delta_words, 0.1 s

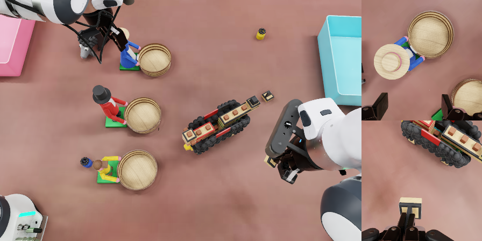R 231 661 152, -16 98 10, 48 -1 88, 6. L -219 686 528, 9 100 5, 73 -3 -69, 70. Camera 896, -2 93 36, 100 2 0

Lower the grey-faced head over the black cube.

R right 0 close 6 L left 24 down 1 away 33 ccw 2 tipleft 1 close 1
